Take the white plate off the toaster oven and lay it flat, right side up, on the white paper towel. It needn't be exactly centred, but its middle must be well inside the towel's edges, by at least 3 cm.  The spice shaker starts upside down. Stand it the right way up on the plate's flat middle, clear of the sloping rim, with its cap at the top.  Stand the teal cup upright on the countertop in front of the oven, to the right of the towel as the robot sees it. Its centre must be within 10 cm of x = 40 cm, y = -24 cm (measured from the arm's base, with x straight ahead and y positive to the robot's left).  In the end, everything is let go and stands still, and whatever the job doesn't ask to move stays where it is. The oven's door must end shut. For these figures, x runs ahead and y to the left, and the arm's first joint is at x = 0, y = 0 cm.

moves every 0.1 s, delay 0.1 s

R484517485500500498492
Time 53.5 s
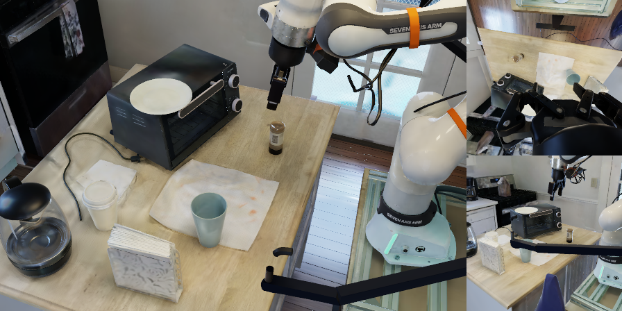C542 R523667488487598515478512403088e649606449

R469534470500501496492
R454549456499502495486
R446558449499502494492
R444561449498502493486
R443560449498503493492
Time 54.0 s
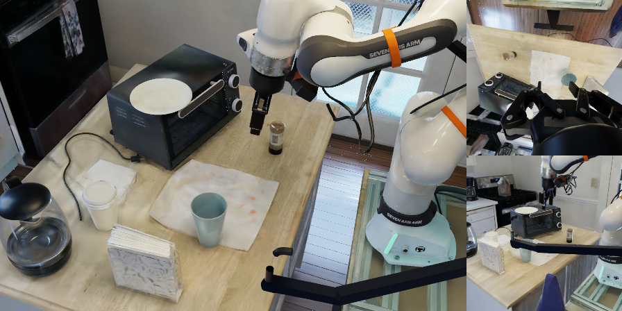C542 R513679476491598516478514403070e637600451

R441557449497503493486
R439555448497503493492
R441554451497503493488
R443553455498503493494
R453548466499503495494
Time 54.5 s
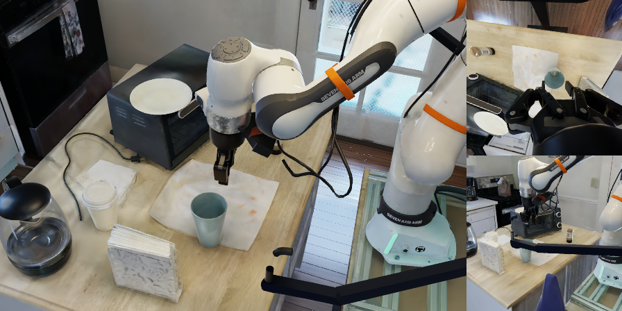C542 R495701458499599514478514403051e609593455

R461543475499502496500
R471533484500502497500
R478524489
R484513493
R489505496
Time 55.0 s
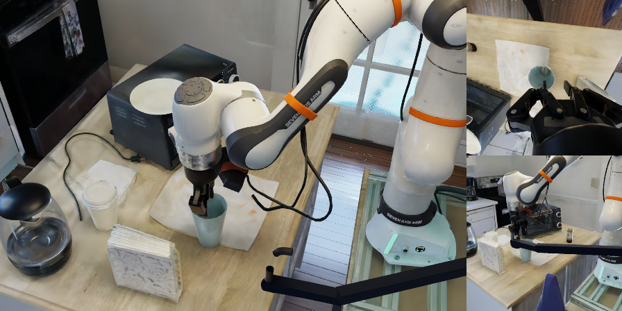C542 R485716450504599513477514404048e587594460

R492500498
R494497499
R495497499
R495497499
R497498499
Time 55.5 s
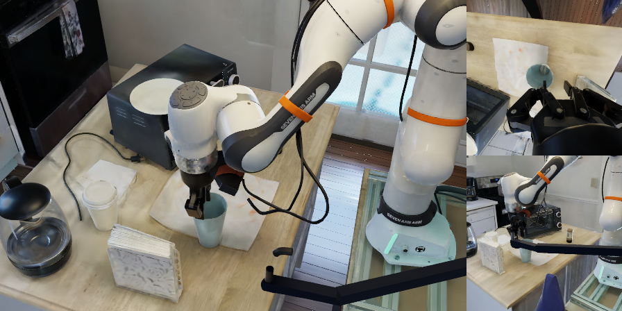C542 R483717449504599513477514404048e584595460

R498499500
hold
hold
hold
hold
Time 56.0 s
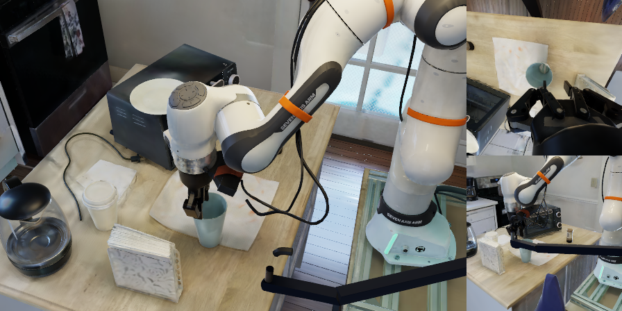C542 R482716449503599514476514404048e584595460

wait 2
R502515503
R503530505
R504540506499500500492
R504545506499500501492
R504540506499500501489
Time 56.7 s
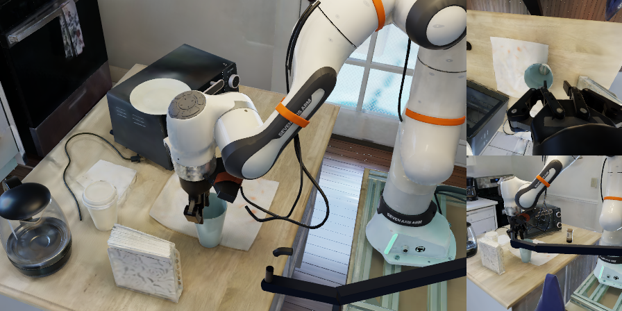C542 R483723449504599514477515404043e580596461

R503532506499500501495
R502519504499500501489
R502509503499500502492
R502503503500500502486
R502501503500500502492
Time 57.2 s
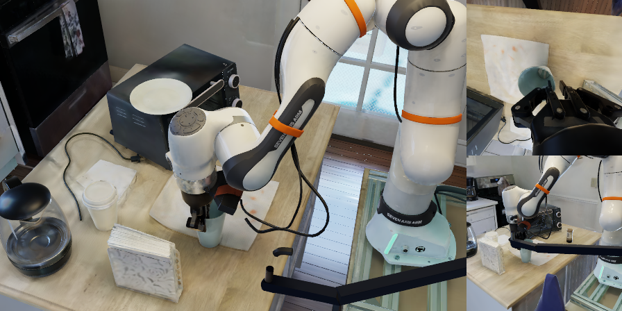C542 R483732450505599513477514404025e574598463

R502501503500500502477
R502501502500500502483
R503501503500500502486
R504500502
R504500502
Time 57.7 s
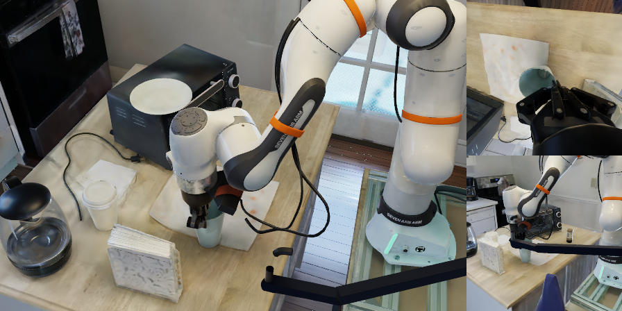C542 R483733451504599513477514404004e574598463

R503500502
R503500502
R502500501
R502500501
R502500501
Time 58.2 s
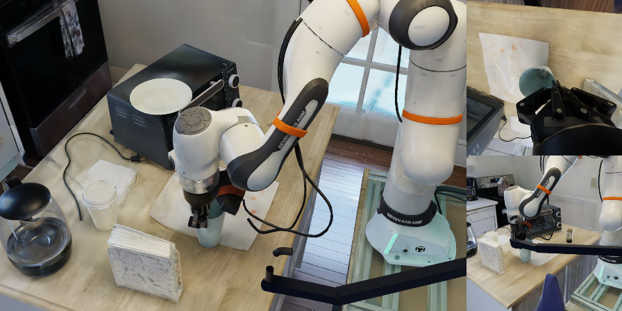C542 R483733451503599513476514404004e576597463

R502489504
R503477507500501499496
R508473529500503499496
R513471548500504499496
R519476567499503499496
R523482576499503499496
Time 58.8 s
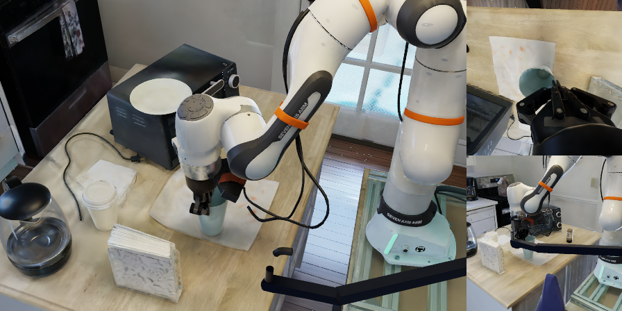C542 R485728460503599514472515405004e580596463

R524487579499503499496
R523490577498502499496
R520491575498502500496
R518492575498502501496
R516493575498502502496
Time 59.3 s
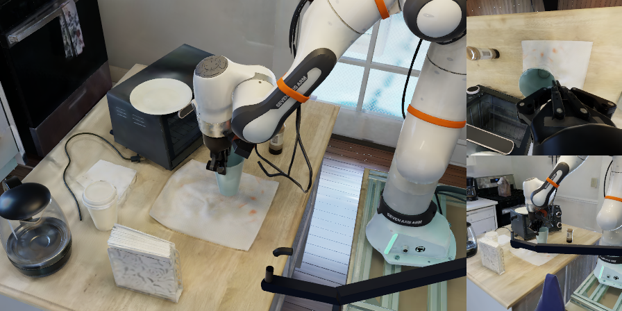C542 R495726493506599515466516407004e588594466

R515495576498501502496
R514496577498501501496
R513498578499501501496
R511499579499501501496
R507501581499501501496
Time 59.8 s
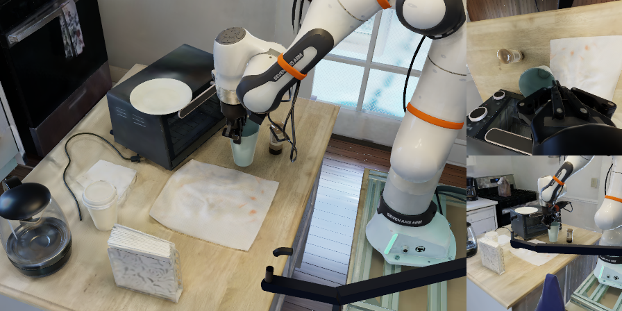C542 R505725522507599513460515410004e590594472

R503504577499501501496
R500508573
R495513556
R491517541
R487518525
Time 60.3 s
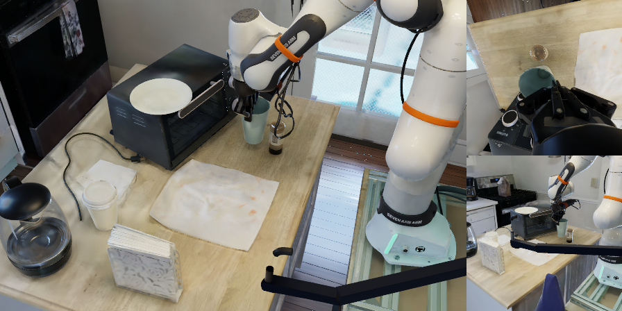C542 R513727547506599513456514411004e587595479

R486517516
R485515511
R486513509
R487508509
R487504509
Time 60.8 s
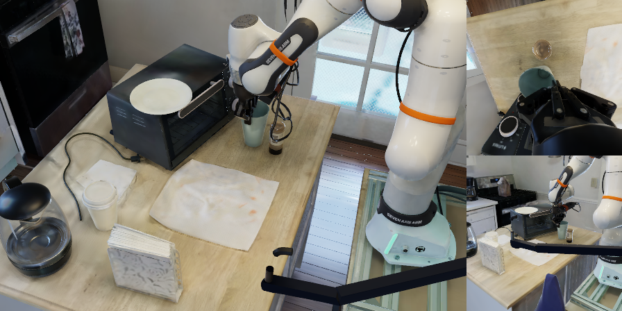C542 R513732550506599512456514411004e583598483

R488503509
R488503509
R488503509
R488503509
R489503507
R492503505
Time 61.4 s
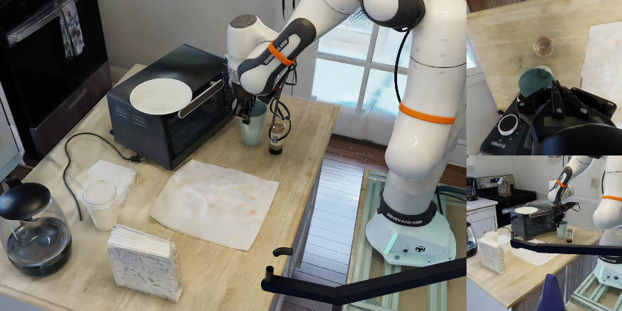C542 R511733551506599513457514411004e582598483

R496503502
R499503499
R501503497
R501503497
R501503497
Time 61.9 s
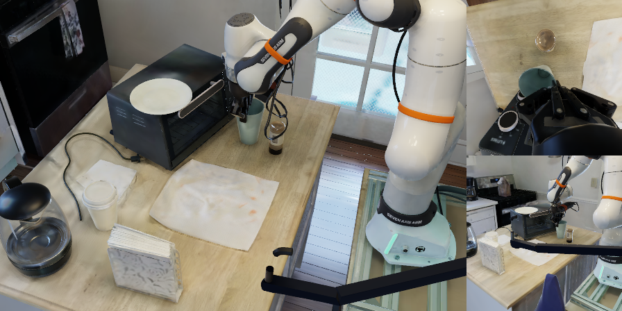C542 R509733553505599513458514410004e580599485

R501503496500501499522
R501503496500501499522
R501502497500501499523
R500499498500501500514
R498479496501501500505
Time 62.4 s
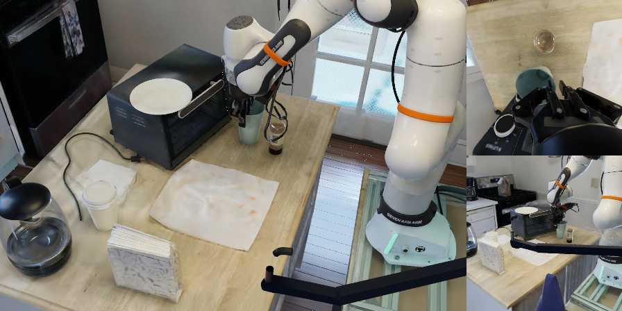C542 R510735552506599512459513410028e580599485

R496461493
R485452477507500498500
R476448462512499495500
R464453445519497493500
R456459435524497491500
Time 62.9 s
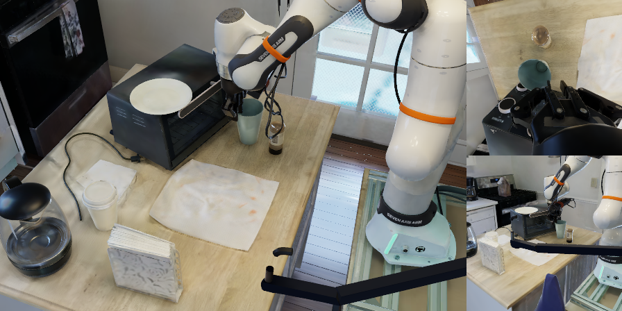C542 R502725548507598519461520410030e581598481

R451464435526497491500
R448466440528497491500
R443466450528497491500
R437467458528497491500
R430469465528497491500
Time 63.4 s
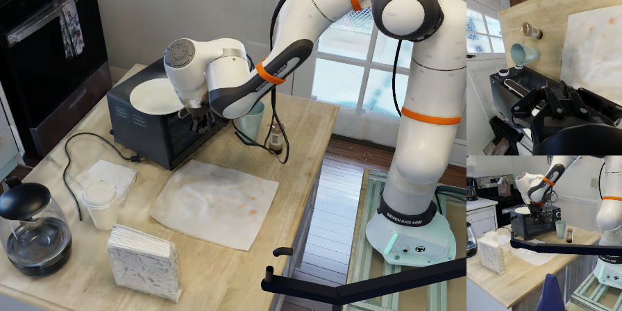C542 R482712523515586549472551419030e576598472

R423470470529497491500
R422474474528498491500
R422477476526498492500
R431486480522499494500
R441493484519500495500
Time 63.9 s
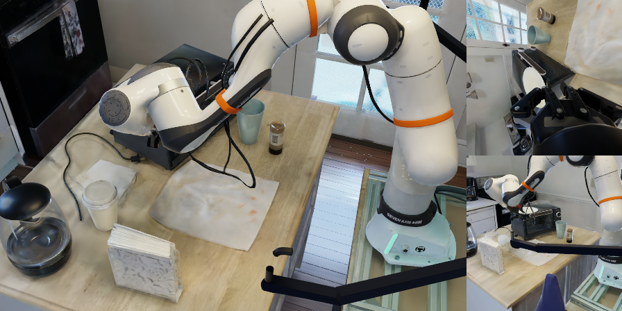C542 R457701509518564574485577438030e555610467

R455496490514501497500
R465496494510501498500
R478494498507501499500
R487490500505501499500
R494488501504501498500
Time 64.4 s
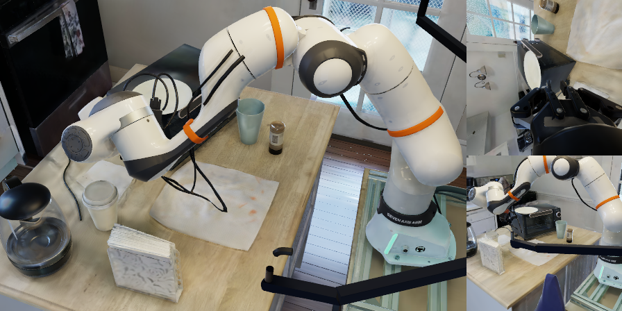C542 R443703505520555581487584447030e541623463

R497487501504500498500
R498488501504500498500
R499490500504499498500
R499492499503499498500
R500495499
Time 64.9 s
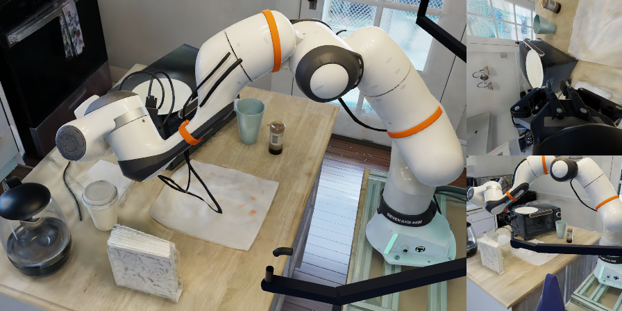C542 R441701505521553582487585449030e540625462

R500498500
hold
R500500502
hold
hold
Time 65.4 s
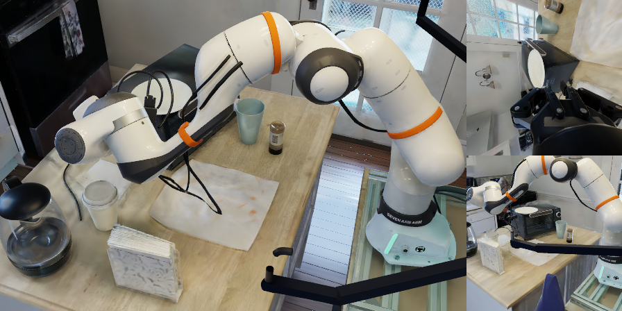C542 R441700505521551583489586450030e540625462

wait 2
R504503513
R508506526
R512507537
R513509542
R513508539
R514504533
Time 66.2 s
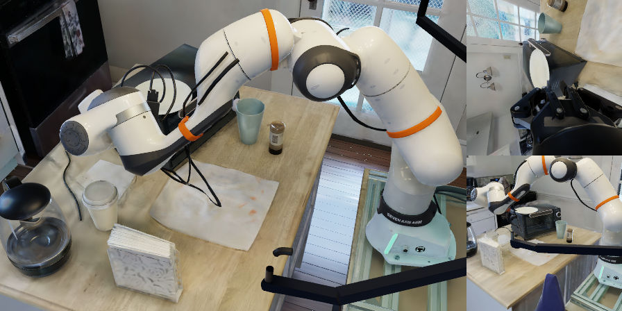C542 R443702515523550583488586451030e540625465

R513501526499497502500
R513499521499497502500
R512499517499497502500
R512499515498497501500
R510499509498497501500
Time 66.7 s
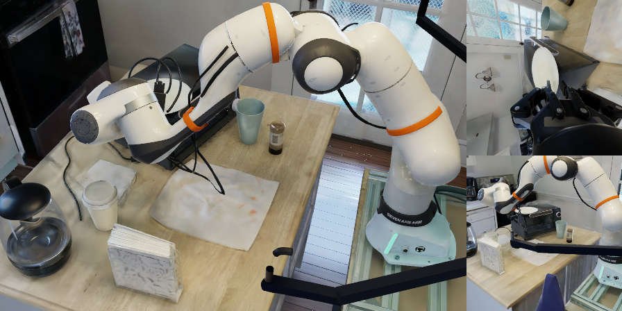C542 R445703526523550584488587452030e541624468

R509499505498497501500
R507499501498498502493
R507499499498498502493
R506500499498498502473
R507499500498498502478
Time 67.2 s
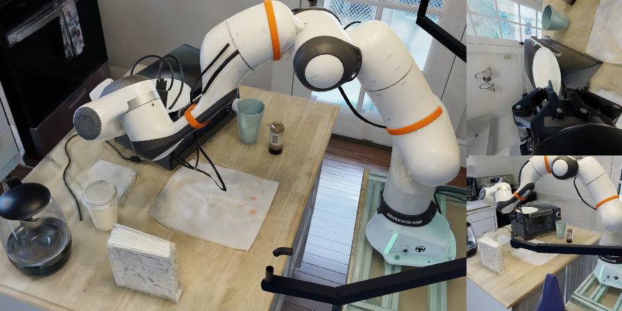C542 R446703527523550583488586451021e542623469

R507499500499498501481
R508500501499499501491
R507504500499500500495
R505506500500500500495
R503506499500501500495
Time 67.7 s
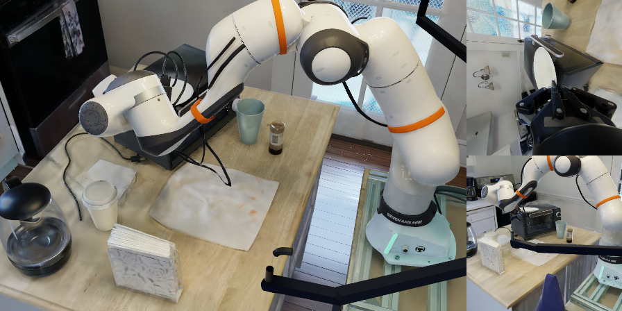C542 R447701528520552583488586450005e545619469

R501506499
R500505499
R500505499
R500505499
R501495498
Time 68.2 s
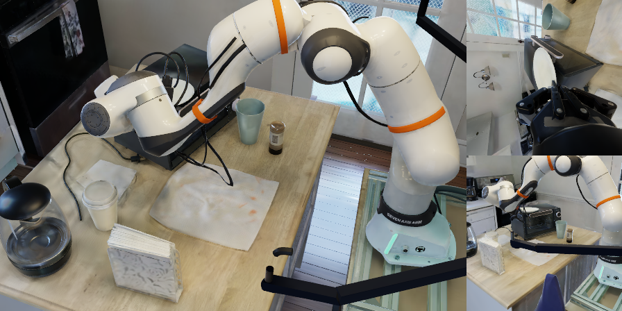C542 R448701528520551583488586450005e545619469

R502485497501500499496
R511478487505498498496
R521471477508497497496
R536471462509493498496
R546471451509490499496
R554472447508488500496
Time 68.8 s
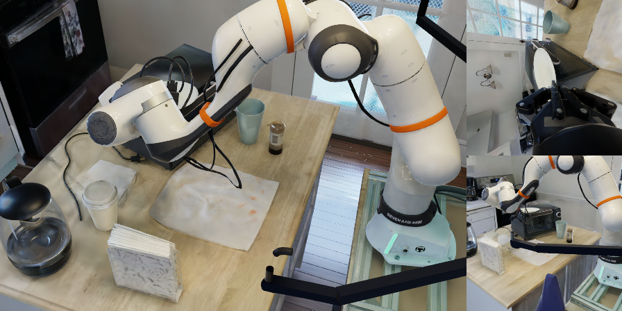C542 R453701521518549585491587452005e549615467

R559472447506487500496
R558476450505486501496
R555481453504485502496
R549492458504486503496
R544501462503486503496
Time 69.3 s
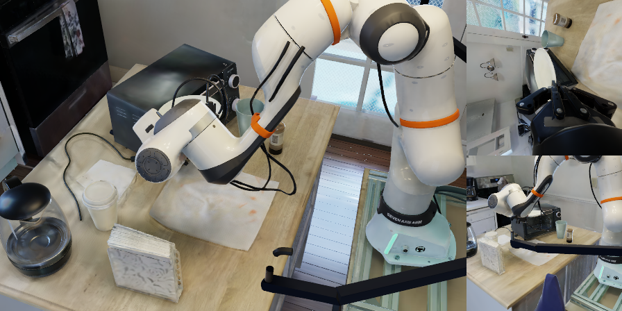C542 R472701500508546588499589454005e565603460

R537514467503487503496
R530522471503488503496
R523532475503490503496
R517540478503491503496
R511546479503491503496
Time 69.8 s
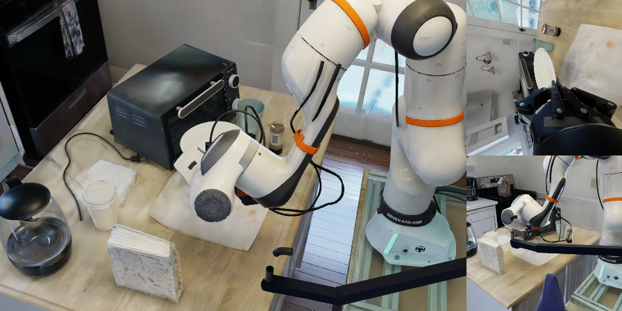C542 R489715487497546589504589454005e572599457

R507552479503491502496
R503553480502492502496
R500551481501493502496
R494544485499495502496
R490537489497497502496
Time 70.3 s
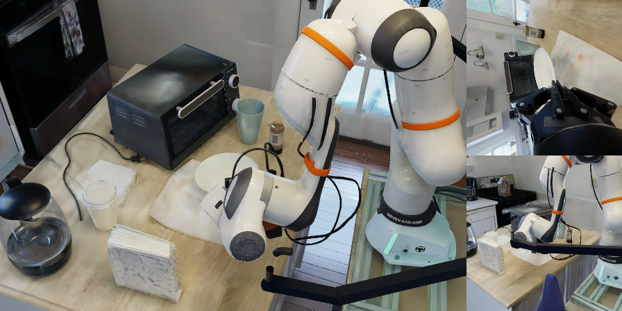C542 R499738481490547588508588453005e563604455

R486527493497498502496
R482520496496499502496
R480513499498499502496
R478508500
R478505500501500503496
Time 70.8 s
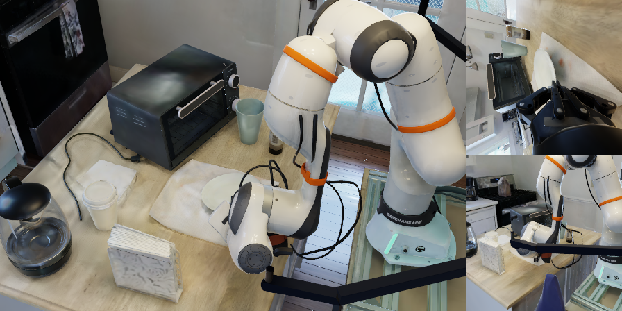C542 R502750478491553585509585448005e556609454

R479505499501500503496
R479502499502500503496
R479501499
R480501499
R480500499
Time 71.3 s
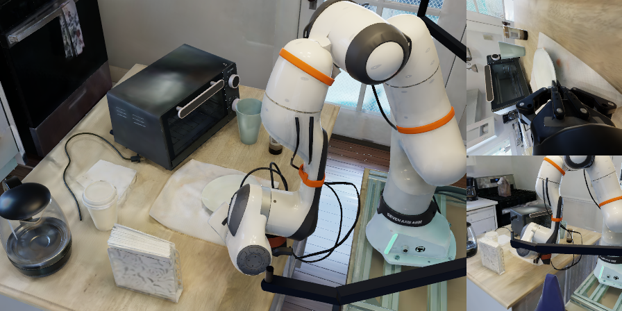C542 R502752479491553584507585448005e554611454

R480500499
R481500499
R485500498
R491499498
R496499497
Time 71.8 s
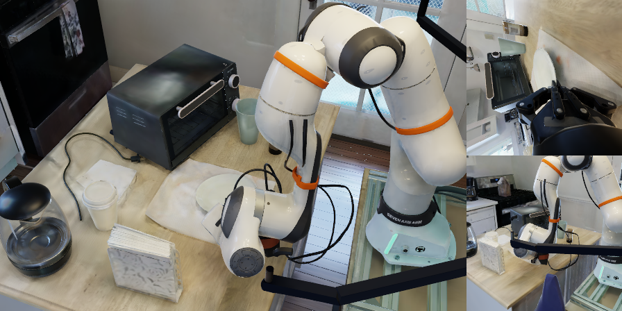C542 R498753479490551585506586449005e552612454

R500498498
R501498498
R502498499
R502498500
R502498500
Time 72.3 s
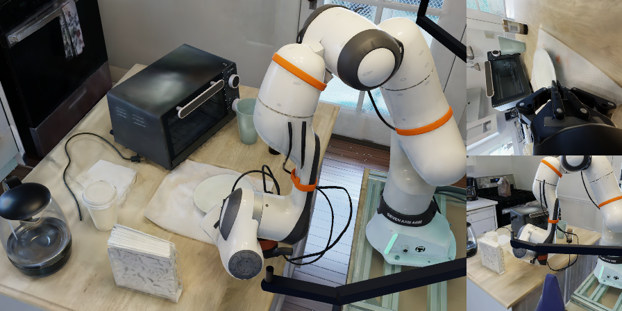C542 R497753478489551585506586449005e551613454

R502498500
R502498501
R502498501
R502498501
R502498501
R502498501
R502498501
R502498501
R502498501
R502498501
R502498501
R501498501
R501499500
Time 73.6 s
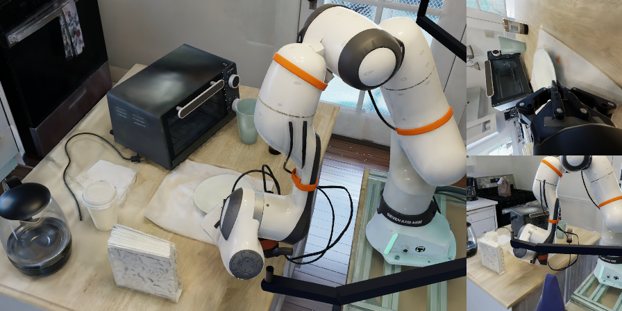C542 R497752478489551585507586449005e552613454

hold
hold
hold
R500499501500500500514
R500499501500500500512
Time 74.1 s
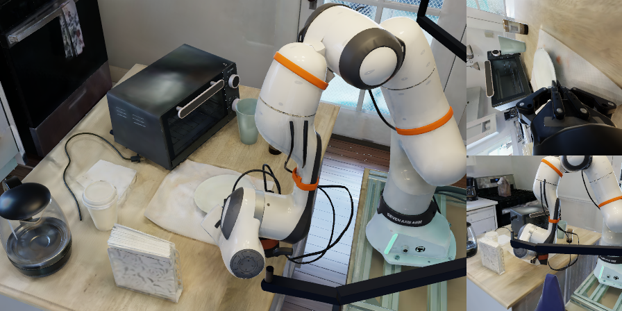C542 R497752478489551585507586449006e552612454

R500499500500500500522
R500500500499500500513
R500501500499500500519
R500502500499500499511
R500502500500500499508
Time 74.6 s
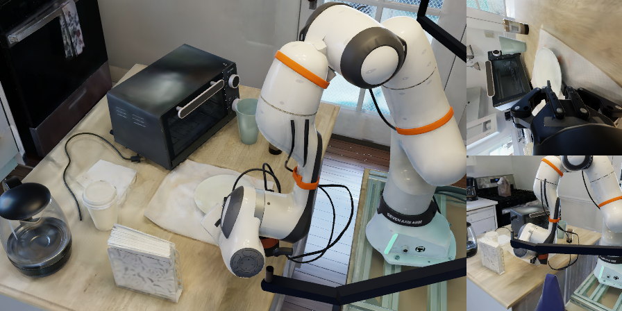C542 R497752478489551585506586449032e553612454

R500502500
R501500492
R503499483
R503491476
R502483472
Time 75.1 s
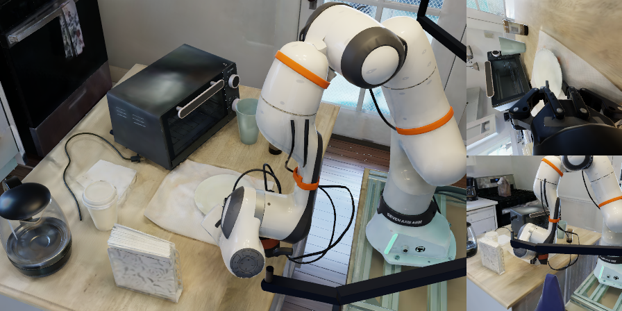C542 R498752477490552585507585448037e553611454

R502468479501502503500
R504455487501504505500
R512452509500511513507
R520454528499518520507
R529460545499524527511
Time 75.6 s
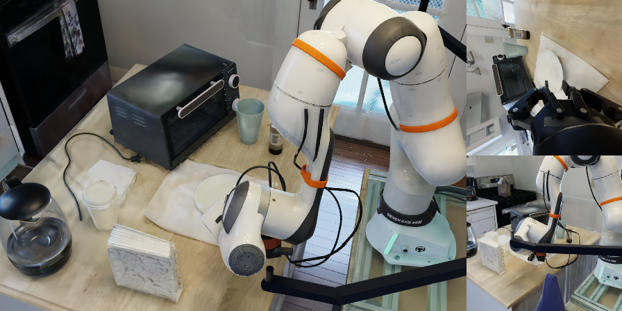C542 R499742472492554584498584446042e561606453

R534465555498529532506
R535471558496530534511
R535475557495531536506
R535479556494531536510
R535482555495531537505
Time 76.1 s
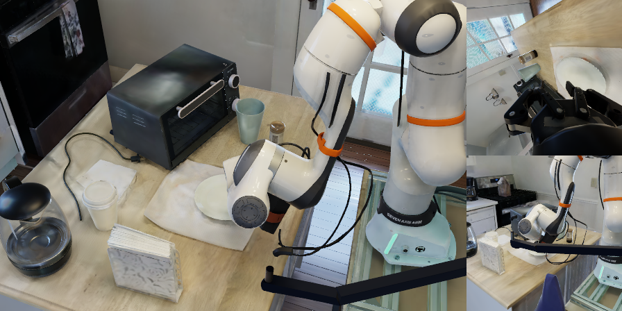C542 R510730493502555584450573453058e577597459

R534487555495531537510
R533491556496530537506
R532495557496530536509
R532498557496530536505
R529502554497528534507
